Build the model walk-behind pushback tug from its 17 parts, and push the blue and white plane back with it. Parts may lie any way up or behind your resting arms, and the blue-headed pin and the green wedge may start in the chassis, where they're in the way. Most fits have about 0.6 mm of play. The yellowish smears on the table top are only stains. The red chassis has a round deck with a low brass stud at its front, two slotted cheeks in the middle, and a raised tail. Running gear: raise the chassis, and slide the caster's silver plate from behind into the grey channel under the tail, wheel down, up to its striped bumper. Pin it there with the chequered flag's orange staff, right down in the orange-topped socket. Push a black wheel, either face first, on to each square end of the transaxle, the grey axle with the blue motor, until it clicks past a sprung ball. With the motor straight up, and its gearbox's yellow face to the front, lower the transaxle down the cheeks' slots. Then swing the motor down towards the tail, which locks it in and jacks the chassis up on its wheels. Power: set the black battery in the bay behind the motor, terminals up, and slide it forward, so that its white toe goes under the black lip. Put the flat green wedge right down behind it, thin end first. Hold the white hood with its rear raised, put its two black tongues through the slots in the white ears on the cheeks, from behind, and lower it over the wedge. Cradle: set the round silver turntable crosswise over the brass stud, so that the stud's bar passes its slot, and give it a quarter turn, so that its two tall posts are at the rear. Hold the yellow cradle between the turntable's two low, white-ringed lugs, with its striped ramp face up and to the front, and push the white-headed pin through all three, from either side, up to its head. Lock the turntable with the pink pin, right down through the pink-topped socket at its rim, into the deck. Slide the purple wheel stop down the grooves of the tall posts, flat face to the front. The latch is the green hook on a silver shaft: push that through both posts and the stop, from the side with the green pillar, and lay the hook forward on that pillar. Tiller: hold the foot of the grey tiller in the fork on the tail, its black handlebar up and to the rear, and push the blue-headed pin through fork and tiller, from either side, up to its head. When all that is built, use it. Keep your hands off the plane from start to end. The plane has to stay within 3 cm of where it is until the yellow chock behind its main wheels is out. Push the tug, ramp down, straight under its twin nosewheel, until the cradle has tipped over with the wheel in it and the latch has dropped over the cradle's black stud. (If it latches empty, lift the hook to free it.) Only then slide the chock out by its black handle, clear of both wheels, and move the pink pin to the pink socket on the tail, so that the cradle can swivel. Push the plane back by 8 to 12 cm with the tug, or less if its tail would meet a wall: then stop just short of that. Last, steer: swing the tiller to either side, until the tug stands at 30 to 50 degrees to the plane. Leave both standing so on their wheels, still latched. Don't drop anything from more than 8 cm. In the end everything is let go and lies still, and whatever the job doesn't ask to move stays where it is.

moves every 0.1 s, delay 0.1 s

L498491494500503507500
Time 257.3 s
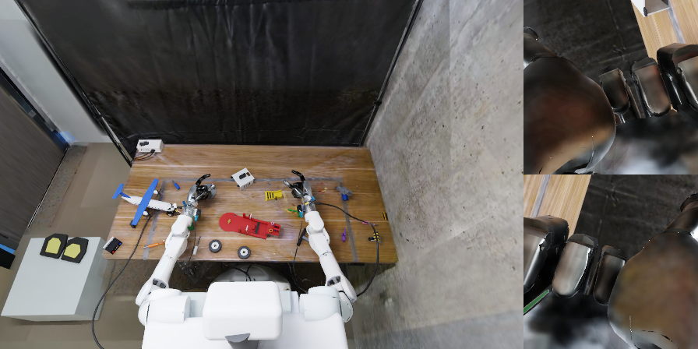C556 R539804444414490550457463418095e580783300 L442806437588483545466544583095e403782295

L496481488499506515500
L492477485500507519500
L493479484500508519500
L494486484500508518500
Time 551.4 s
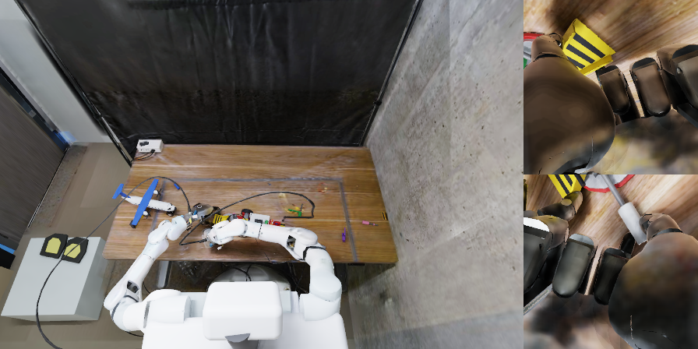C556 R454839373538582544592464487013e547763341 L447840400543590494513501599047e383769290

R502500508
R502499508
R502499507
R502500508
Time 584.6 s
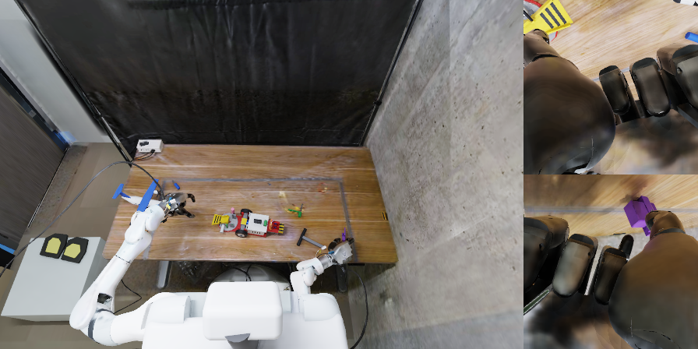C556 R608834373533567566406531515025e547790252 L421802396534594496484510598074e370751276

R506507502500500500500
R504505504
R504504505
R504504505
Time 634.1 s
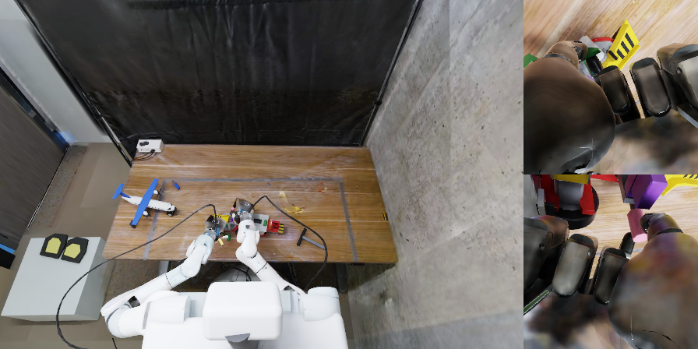C556 R468824409454586523457501410015e538791292 L455829378491599507502493600002e382770280

L500497506
L500496506
L500496506
L500496506
L500496506
L500496506
L500496506
L500496506
L500496506
L500496506
L501495509
L502495512
L502495514
R498501499 L502495515
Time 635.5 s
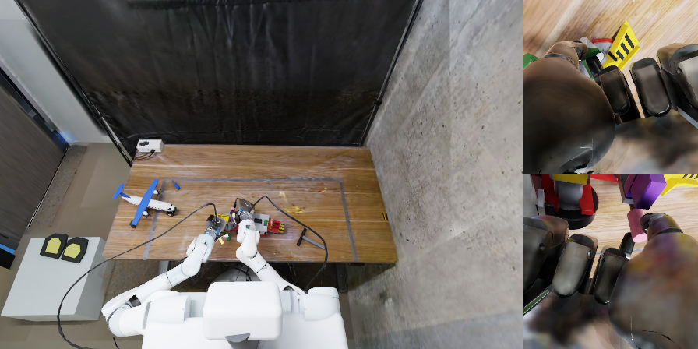C556 R468824409455586523457501410015e538791292 L455829379491599506502494600002e383770281

R498501498 L500500500500500500500
R497501498 L500500500
R498501498
L500499503
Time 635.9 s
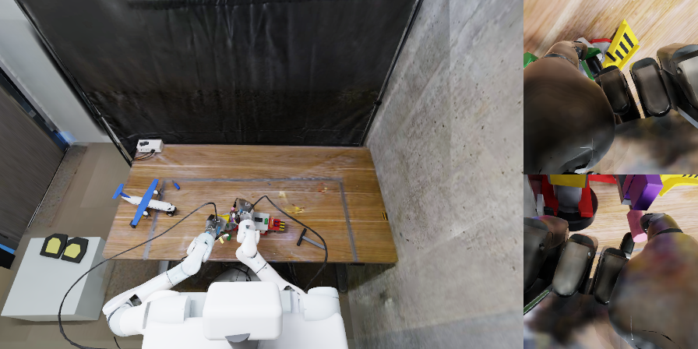C556 R468824409455586523457501410015e538791292 L455829380491599506502494600002e383771281

L500497502
L499495500502500500500
L499494499
L499494499503500499500
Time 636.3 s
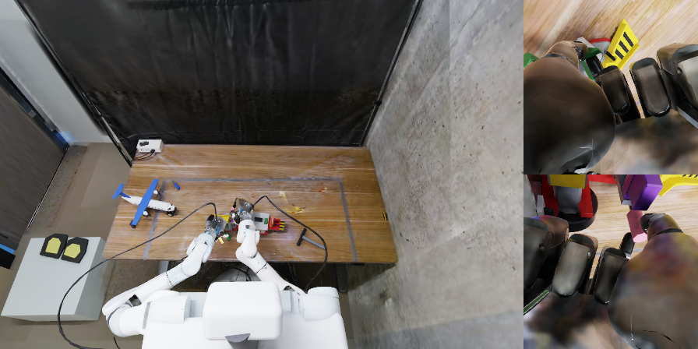C556 R468824408454586523457501410015e538791292 L455829379491599506502494600002e383770281

L500495501
L499497501
L500498502
L500498502
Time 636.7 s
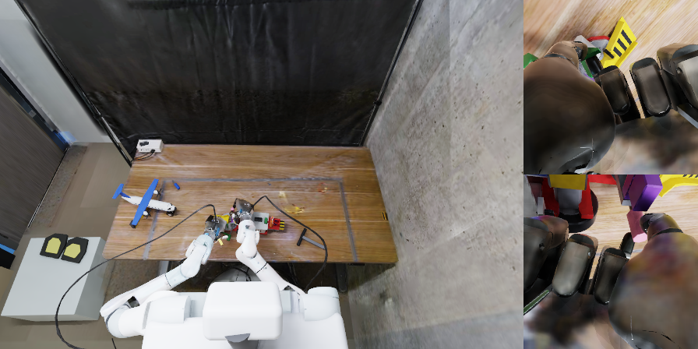C556 R468824408454586522457501410015e538791292 L455828379491599508502492600002e382770280

L500499502
L500499502
L500499502
L500499502
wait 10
L502499500501497501500
L503499501501494501500
L505500500501492500500
L505500501502492501500
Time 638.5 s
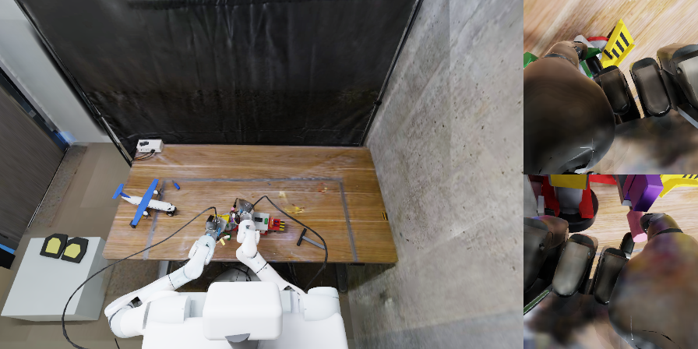C556 R468824408455586523457501410015e538791292 L455828379490599509497490599002e385773280

R498500499 L504500502501496500500
R497500499 L504500503
R496500499 L501500504
R496500498 L501500504
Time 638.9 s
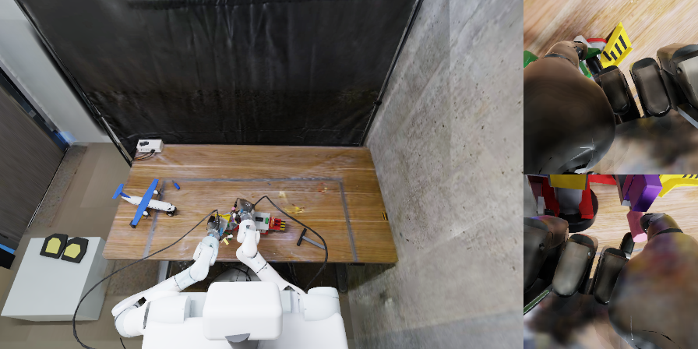C556 R469824409455586523456502410015e538791292 L456828379489599509492490599002e389776280

R495500498 L500500504
R495500498 L500499503
R494500497 L499498503
R494500497 L499497503
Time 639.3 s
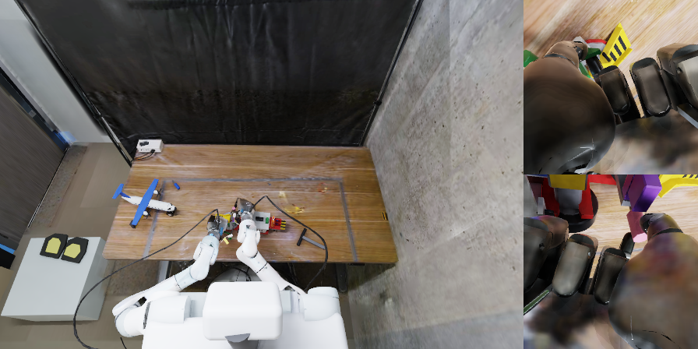C556 R469824409455586523456502410015e538791292 L456828380489599509491490599002e389776281

R494500497 L499497503
R494500497 L500496503
R494500497 L501496503
R494500497 L501496504
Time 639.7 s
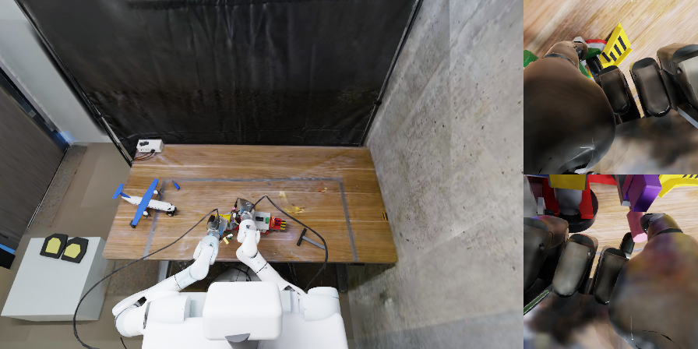C556 R469824409455586523456502410015e538791292 L456828380489599509492490599002e389776281

R494500497 L502497504
R494500497 L502498504
R494500497 L501498503
R494500497 L500499503
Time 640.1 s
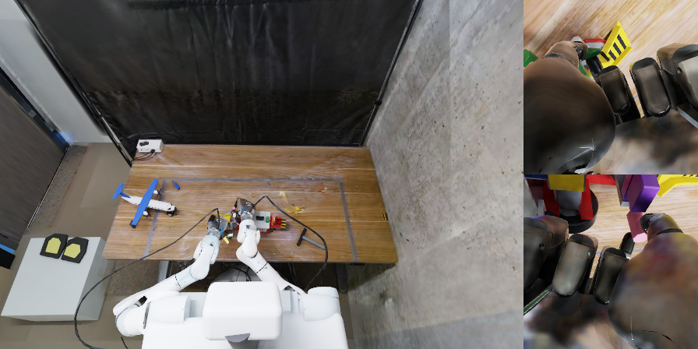C556 R469824409455586524456502410015e538791292 L457828380489599509492490599002e389777281

R494500497 L500498503
R494500497 L499498504
R494500497 L500497503
R494500497 L500497503
R494500497 L499497503
R494500497 L499498503
R494500497 L499498503
R494500497 L499497503
R494500497 L499497503
R494500497 L499498503
R494500497 L500498505
R494500497 L500497508
R494500497 L501497510
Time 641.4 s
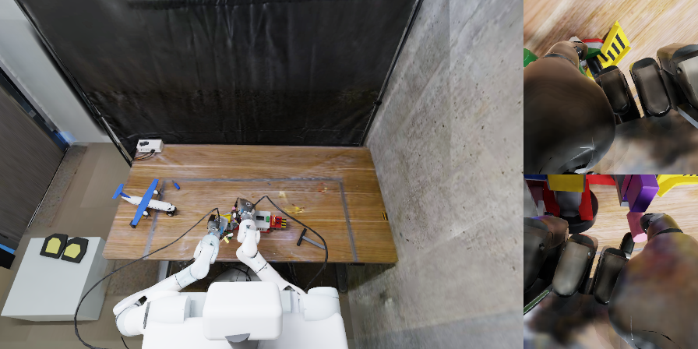C556 R470824409455586524456502410015e538791292 L457828381489599509492490599002e389777282

R493500496 L501497511
R493500496 L502497511
R493500496 L501497510
R493501496 L501497510
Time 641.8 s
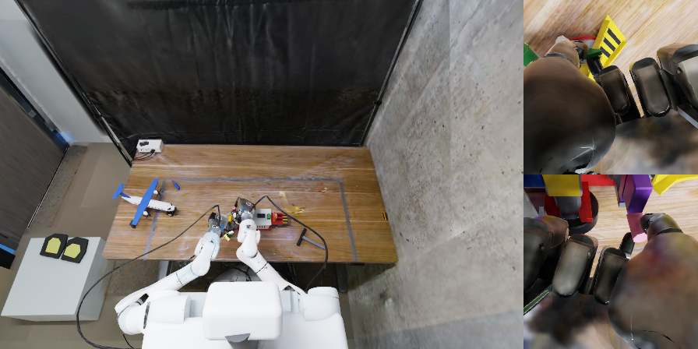C556 R470824409455586524456502410015e538791293 L457828384489599509492490599003e390777284

R493501496 L501497510
R493501496 L501497510
R493501496 L501497509
R493501496 L501498509
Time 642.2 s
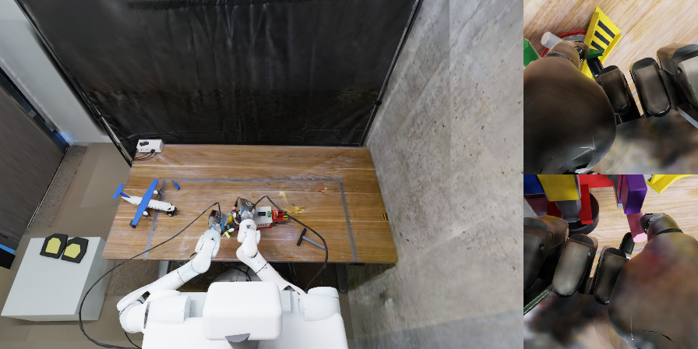C556 R470824409455586524456502410015e538791293 L457828387489599509492490599002e391778285

R493501496 L501499509
R493501496 L501499509
R493501496 L501500508
R493501496 L501501506
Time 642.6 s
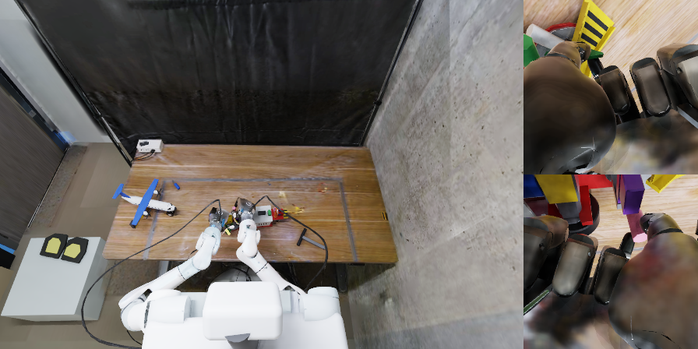C556 R470824409455586524456502410015e538791293 L458827390489599510491489599000e392778288

R493501496 L502502505
R493501496 L503501507
R493501496 L503500506
R493501496 L502500503
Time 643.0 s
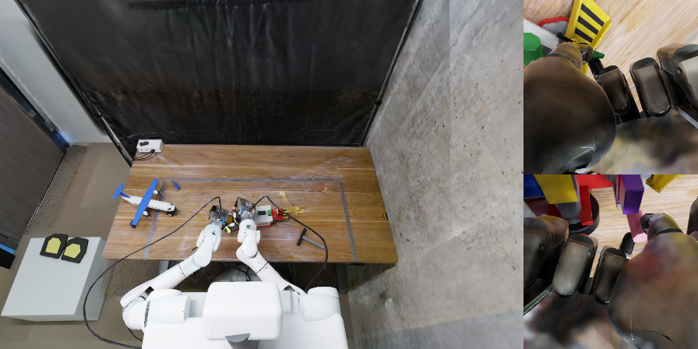C556 R470824409455586524456502410015e538791292 L458827393489599510491489599000e393778289

R493501496
R493501496
R493501496
R493501496
R493501496
R493501497
R493501497
R494501496 L500501501500500496500
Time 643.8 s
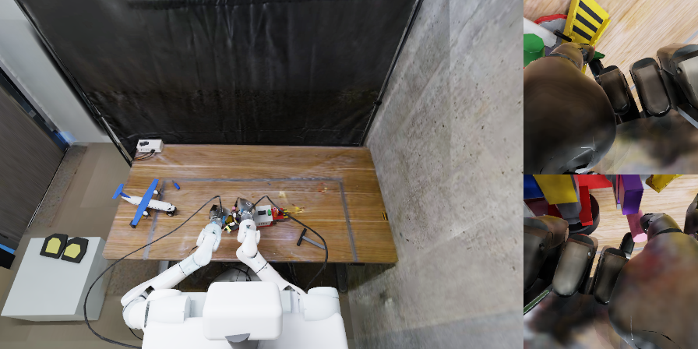C556 R470824409455586524456502410015e538791292 L458827394489599510491489599000e393778290

R494501496 L499502503499500492500
R493501496 L497503502499500491500
R493501496 L495503501499500491500
R494501497 L495502500500500495500
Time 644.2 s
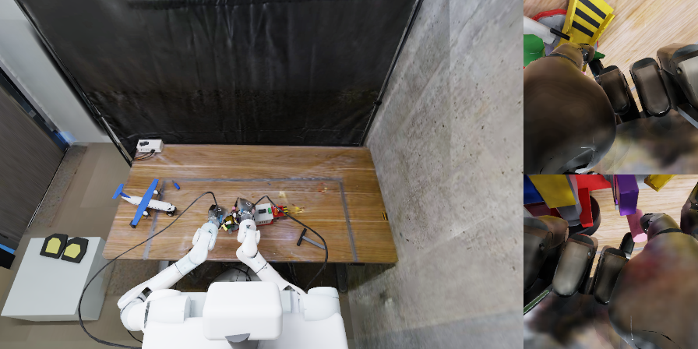C556 R470824409455586524456502410015e538791293 L459828394501600509491491599000e391777288

R494501497 L495501500
R495501497 L497501500
R495501497 L498501500
R495501497 L498501500
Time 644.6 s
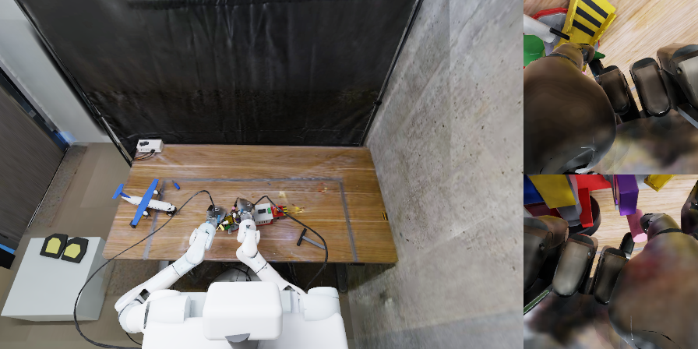C556 R469824409455586524456502410015e538791292 L458828394504600509491491599000e390776286

R495501497 L498501500
R495501497 L498501500
R496501497 L498501500
R496501497 L499500497
R495501497 L500499494
R496501497 L500499491
R497501498 L501500489
R498501499 L501502488
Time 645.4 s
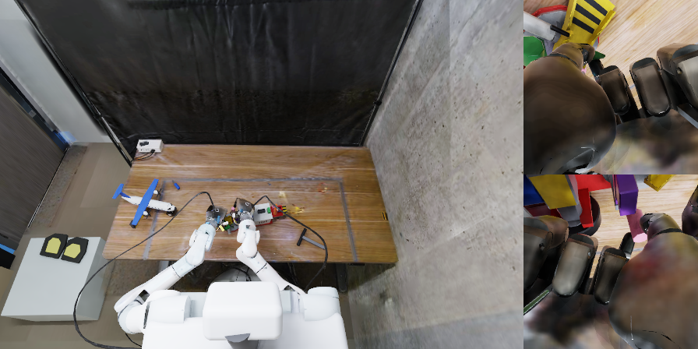C556 R468824409455586523457501410015e538791292 L458827393503599510490490599000e390776285

L502504486
L503505485
L503506485
L504507485
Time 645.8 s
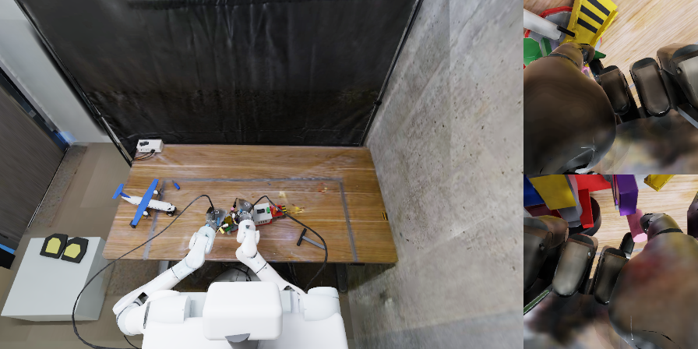C556 R468824408454586523457501410015e538791292 L458826391503599511490489599000e389776283

L505508484
L505508484
L505509484
L505509485
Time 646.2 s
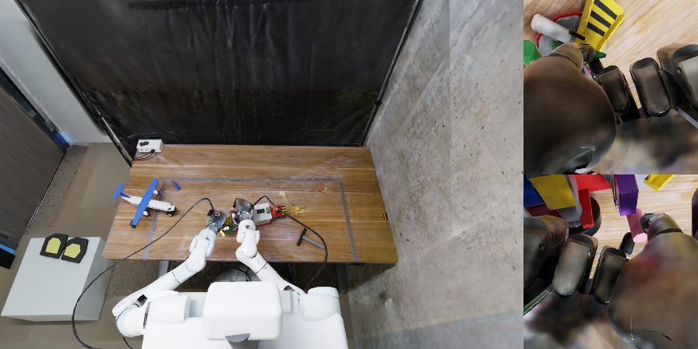C556 R468824408454586523457501409015e538791292 L459826388503599511490489599000e389776281

L506509484
L507508485
L507509485
L508509485
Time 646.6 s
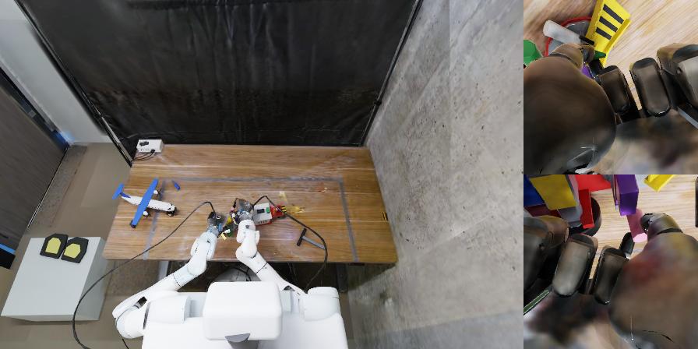C556 R468824408454586522457501409015e538791292 L460827385503599511490489599000e390777280

L508509485
L507507485
L506506485
L504506487
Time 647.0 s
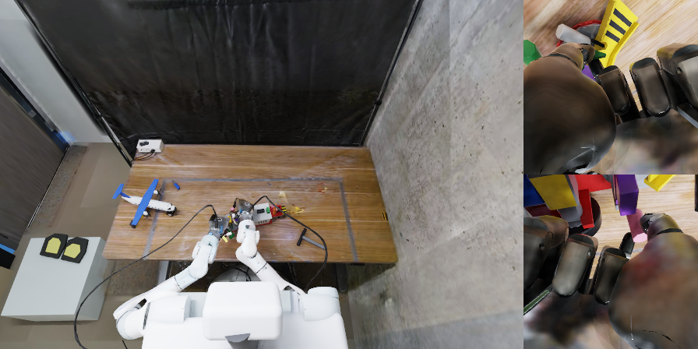C556 R468824408454586522457501409015e538791292 L462828382503599511490489599000e390778278

L504505486
L504504486
L503505487
L502506490
